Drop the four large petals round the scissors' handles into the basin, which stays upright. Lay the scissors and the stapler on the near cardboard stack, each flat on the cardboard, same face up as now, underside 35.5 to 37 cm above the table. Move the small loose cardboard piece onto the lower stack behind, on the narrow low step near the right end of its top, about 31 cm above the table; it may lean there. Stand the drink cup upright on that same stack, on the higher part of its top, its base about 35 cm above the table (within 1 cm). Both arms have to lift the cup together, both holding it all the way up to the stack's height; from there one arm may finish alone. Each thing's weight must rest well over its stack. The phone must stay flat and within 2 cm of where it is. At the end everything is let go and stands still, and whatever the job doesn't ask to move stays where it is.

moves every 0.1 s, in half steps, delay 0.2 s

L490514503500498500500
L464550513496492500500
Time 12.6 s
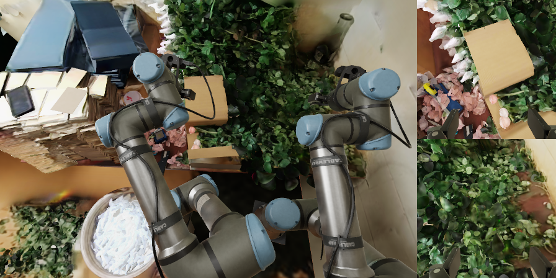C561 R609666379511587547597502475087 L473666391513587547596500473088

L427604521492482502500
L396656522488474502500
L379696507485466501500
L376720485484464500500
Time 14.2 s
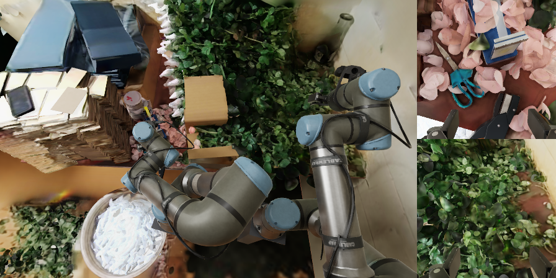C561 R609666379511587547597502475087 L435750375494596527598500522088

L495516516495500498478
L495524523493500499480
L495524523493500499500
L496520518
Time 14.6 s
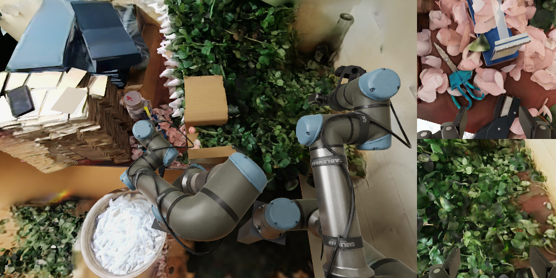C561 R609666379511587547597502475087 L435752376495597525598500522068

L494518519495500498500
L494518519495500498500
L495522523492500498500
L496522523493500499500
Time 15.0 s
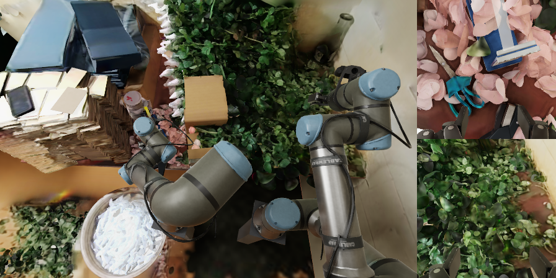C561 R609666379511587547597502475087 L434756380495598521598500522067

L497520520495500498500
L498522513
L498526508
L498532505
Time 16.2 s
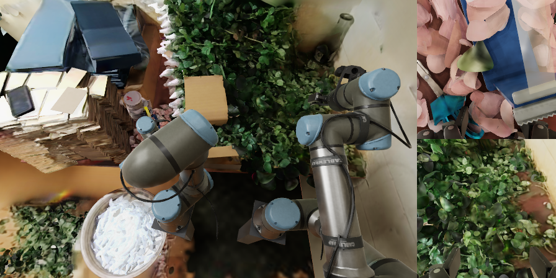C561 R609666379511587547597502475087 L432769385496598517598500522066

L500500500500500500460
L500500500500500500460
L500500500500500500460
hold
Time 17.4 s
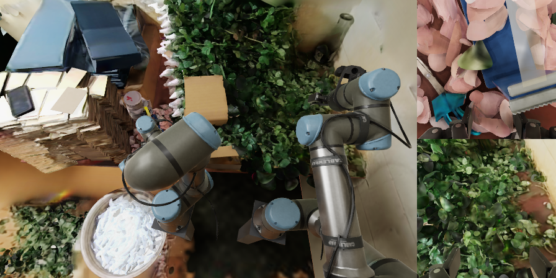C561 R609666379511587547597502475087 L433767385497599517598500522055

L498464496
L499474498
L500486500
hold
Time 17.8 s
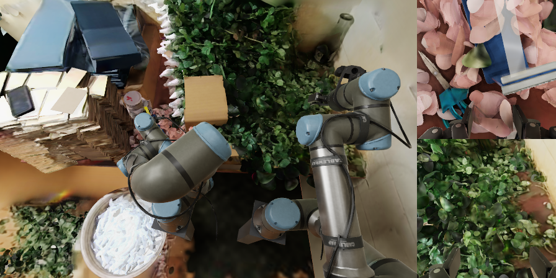C561 R609666379511587547597502475087 L433761384497599517598500522055

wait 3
L482494484497494504490
L441484438493478508490
L395472375485454515490
L378468323481438519490
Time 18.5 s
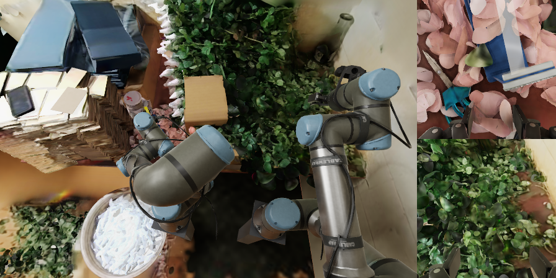C561 R609666379511587547597502475087 L431760382495599516597501524055

L396470304478434519490
L428478321479442516490
L462486375484460509490
L485494440493480504490
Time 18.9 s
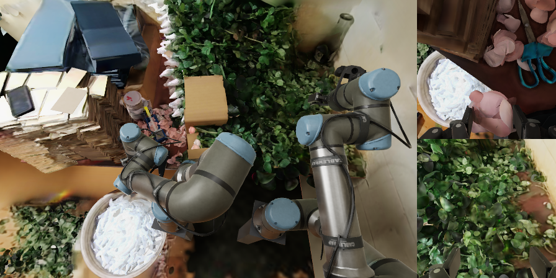C561 R609666379511587547597502475087 L412754352481598500581516556055

L499500485
hold
hold
hold
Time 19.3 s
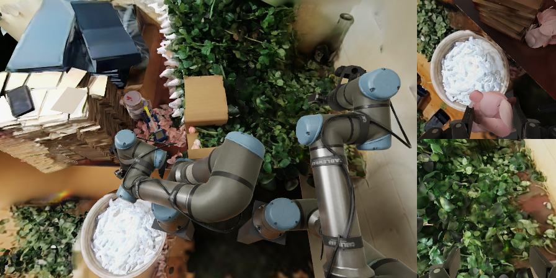C561 R609666379511587547597502475087 L408753341479597493573521566054

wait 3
L485496497499498498490
L445488491501490493490
L389480476502480487490
L339482455507470483490
L310492426510464481490
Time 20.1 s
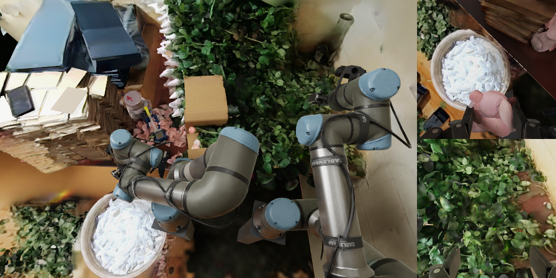C561 R609666379511587547597502475087 L403752340482598492571519568054

L300504397512462480490
L317518377513464482490
L354524382511470487490
L408520414510480493490
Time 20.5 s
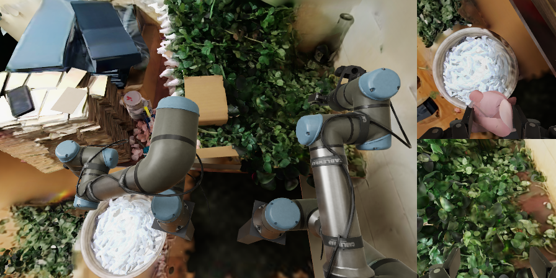C561 R609666379511587547597502475087 L369751326495600495555507583054

L460510460505492497490
L490502490
hold
hold
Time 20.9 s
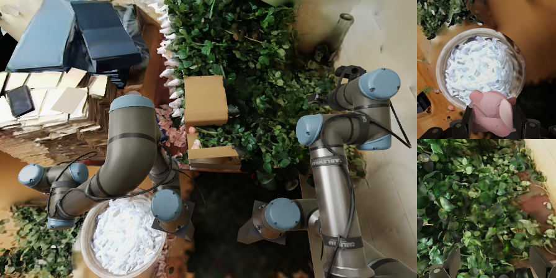C561 R609666379511587547597502475087 L353754312500600500546500589054

hold
L500498500500500500514
L500496500500500500512
L500496500500500500512
L497496499500500500506
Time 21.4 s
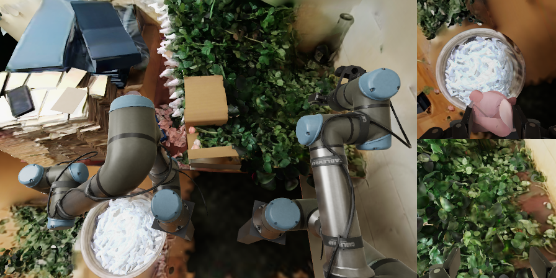C561 R609666379511587547597502475087 L354754312500600500546500589057

hold
hold
hold
hold
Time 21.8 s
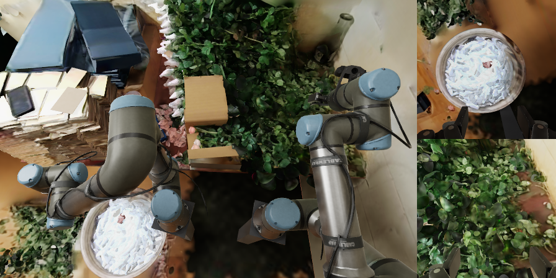C561 R609666379511587547597502475087 L353754312500600500546500589066

hold
hold
L514498517503506501500
L551494564511522503500
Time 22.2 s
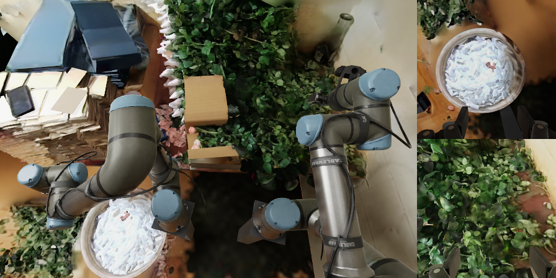C561 R609666379511587547597502475087 L353754312500600500546500589066

L606492624522544506500
L662494672532564508500
L706502691538578511500
L733512685542584514500
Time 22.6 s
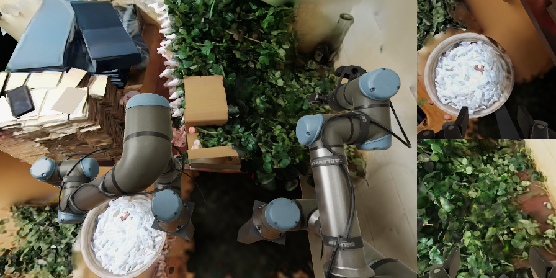C561 R609666379511587547597502475087 L365753326499600509561493579066

L738522662541582516500
L720530628538574516500
L679530591532558512500
L615522553521538509500
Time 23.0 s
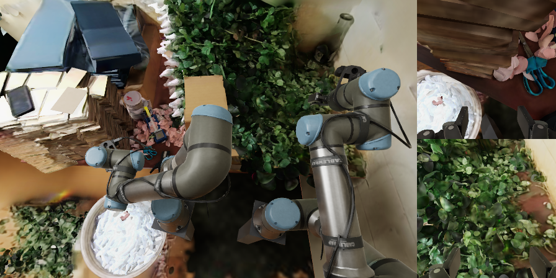C561 R609666379511587547597502475087 L406755358502594534592485536066

L554510523509516504500
L515502506
hold
hold
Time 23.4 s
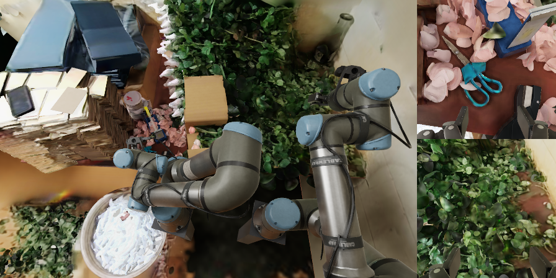C561 R609666379511587547597502475087 L426759368506589545598487513066

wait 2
L499498503498506501500
L492492511495516503500
L484484525489532508500
L476482543483546511500
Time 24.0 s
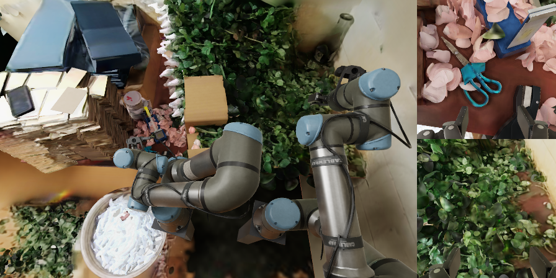C561 R609666379511587547597502475087 L426759368507590544599487511066

L471490564481556515500
L471502582481558515500
L478512589484554516500
L488518582487544514500
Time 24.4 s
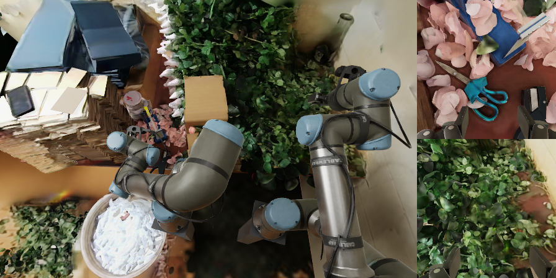C561 R609666379511587547597502475087 L421756377511594532598494483066

L495516557491528509500
L499510528496512505500
L499502507
hold
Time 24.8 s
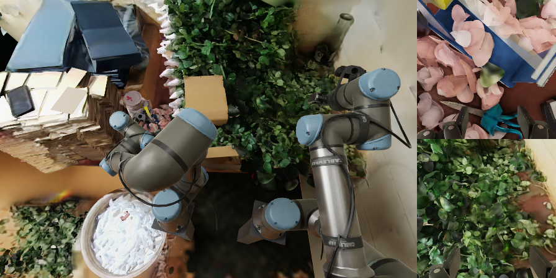C561 R609666379511587547597502475087 L419758390510597522591500460066

hold
hold
L501508502500500500481
L501514502500500500481
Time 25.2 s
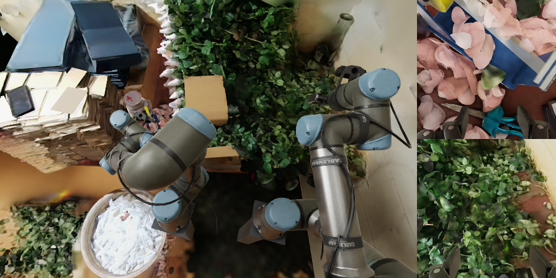C561 R609666379511587547597502475087 L419759390510597522591500459066

L503524505500500500483
L505530504
L506534506
L504534507
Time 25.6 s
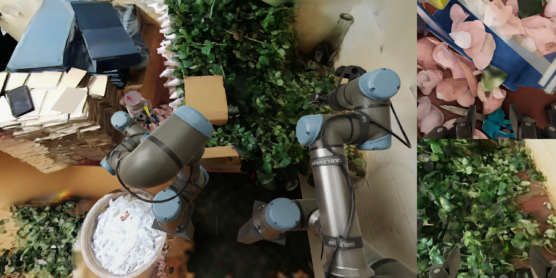C561 R609666379511587547597502475087 L419761391510597522591500459047

L504532507
L503530505
L503526505
L502520504
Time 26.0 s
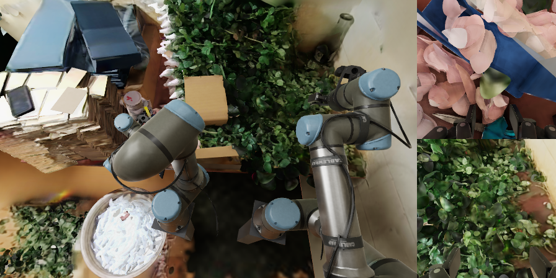C561 R609666379511587547597502475087 L420767392510597522591500459048

L503510501500500500463
L502504499500500500463
L500500500500500500464
L498500501500500500475
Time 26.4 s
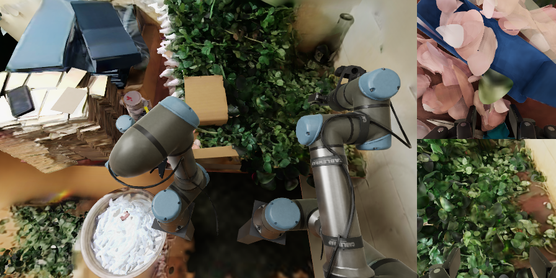C561 R609666379511587547597502475087 L420770393510597522591500459041

L500500500500500500475
L500500500500500500475
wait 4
L499488498
L498476496
L495466496
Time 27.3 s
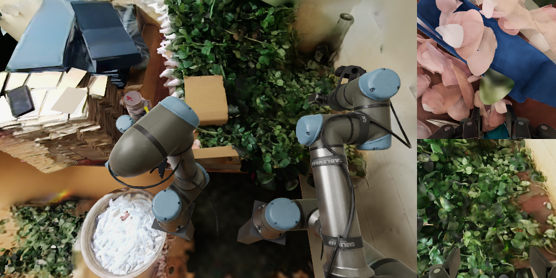C561 R609666379511587547597502475087 L421770393510597522591500459035

L495466496
L495466496
L495466496
L496474497
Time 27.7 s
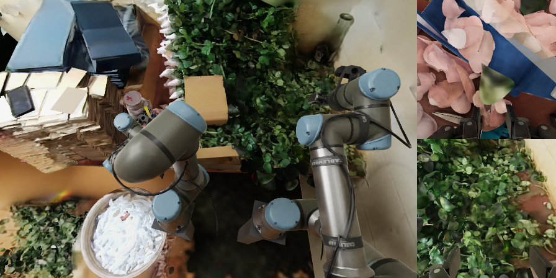C561 R609666379511587547597502475087 L420765392510597522591500459035

L497486499
L498496501
hold
hold
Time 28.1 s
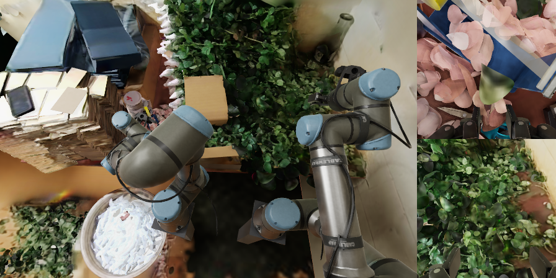C561 R609666379511587547597502475087 L420761391510597522591500459035

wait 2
L492496481497490504490
L474486432494466510490
L459476365488432520490
L456476319487408526490
L467486306487398530490
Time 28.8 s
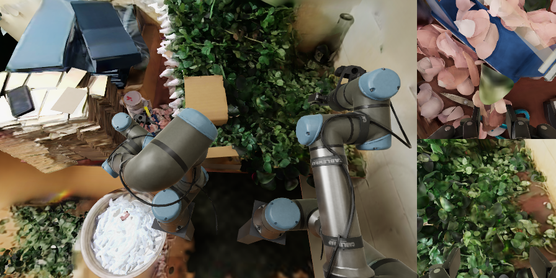C561 R609666379511587547597502475087 L417759384503598521596503471035

L482500330489410526490
L494504385494436519490
L499504448498470508490
L501502486499492503490
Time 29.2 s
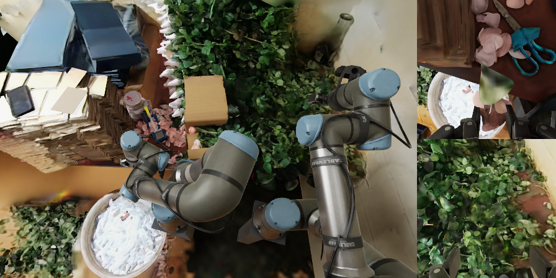C561 R609666379511587547597502475087 L412757352478597507594519527035

hold
hold
hold
hold
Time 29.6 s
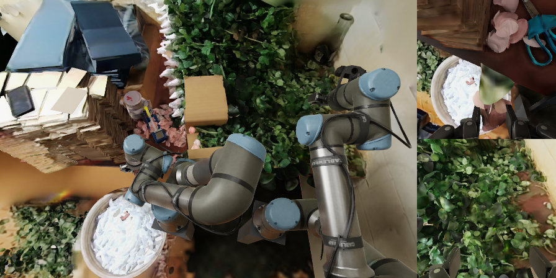C561 R609666379511587547597502475087 L411757348475597505591522535035

L495502496500498500490
L478506485501490497490
L455514468499476494490
L433522448499464489490
L417528427500454487490
L407534405501448486490
L408542386503442485490
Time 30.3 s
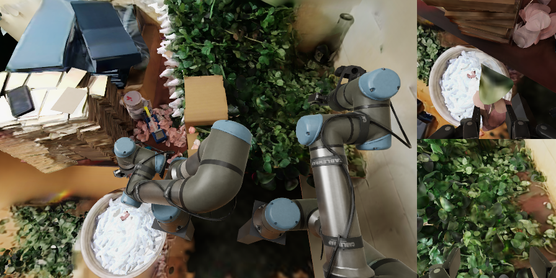C561 R609666379511587547597502475087 L403760341479598501585518549035

L416548370504438486490
L428554359506436485490
L442556356506438485490
L459556358508444486490
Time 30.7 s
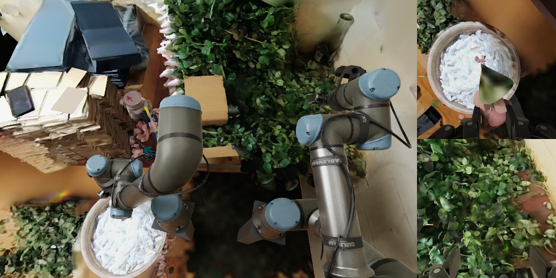C561 R609666379511587547597502475087 L387768320488599496563510577035

L475552370508450489490
L489546388507456492490
L496536413505466493490
L500524445504478495490
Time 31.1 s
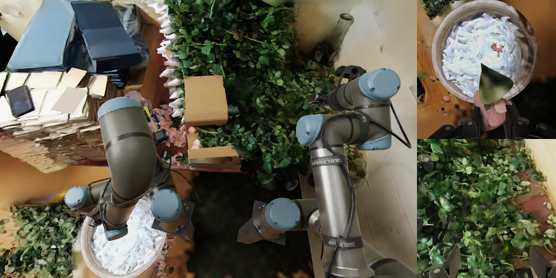C561 R609666379511587547597502475087 L380778295497600498533502594035

L499510478501492497490
L500504496
hold
hold
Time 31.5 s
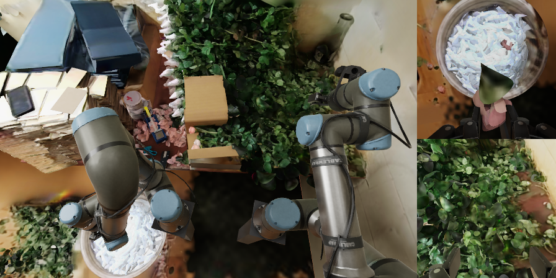C561 R609666379511587547597502475087 L380781286500600500521500598035

hold
hold
L500498500500500500540
L500496500500500500540
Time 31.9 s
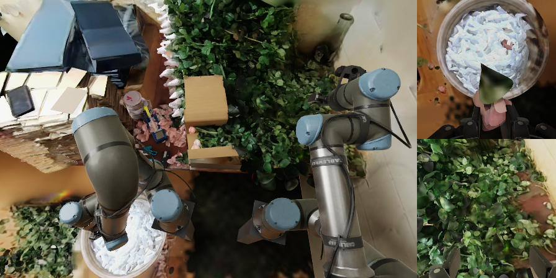C561 R609666379511587547597502475087 L380782286500600500522500598035

L500496500500500500540
L497496499500500500530
L497498499500500500517
hold
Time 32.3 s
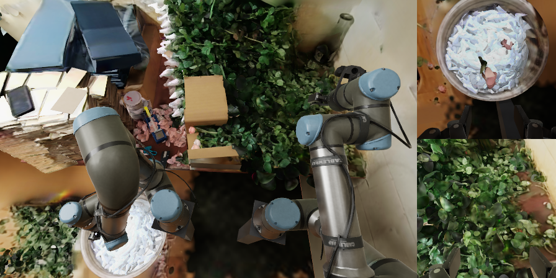C561 R609666379511587547597502475087 L380781286500600500522500598065

hold
hold
hold
L499498507
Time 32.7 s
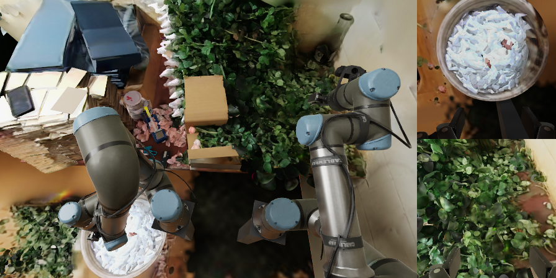C561 R609666379511587547597502475087 L380781286501600500522500598075

L496490527497500504500
L496482555493500508500
L498472585489500513500
L505466609488502516500
L512460628490502519500
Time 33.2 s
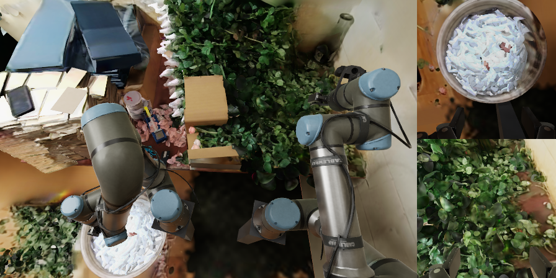C561 R609666379511587547597502475087 L379779292497600497521503598075

L524456637492502523500
L538454641496502527500
L552454638500502530500
L562456630505502529500
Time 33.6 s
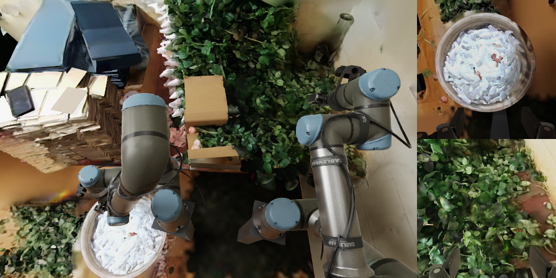C561 R609666379511587547597502475087 L382772315485598491521512597075

L568458618507502526500
L571462600511502524500
L566470580512502518500
L554478557512502514500
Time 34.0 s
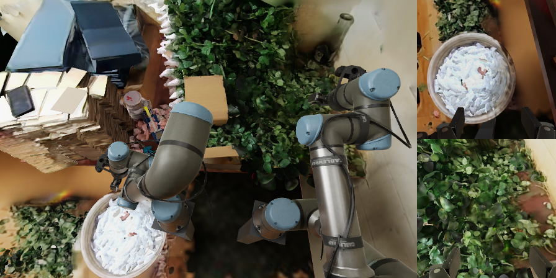C561 R609666379511587547597502475087 L393764339467594494520513597075

L534486534507502508500
L515494515
L504500503
hold
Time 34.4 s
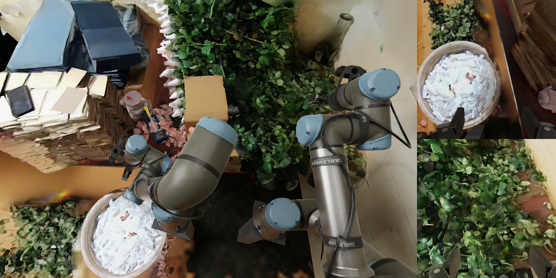C561 R609666379511587547597502475087 L401760348460592500521509597075

hold
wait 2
L501500506501500502500
L500498525501498506500
L502498549502496512500
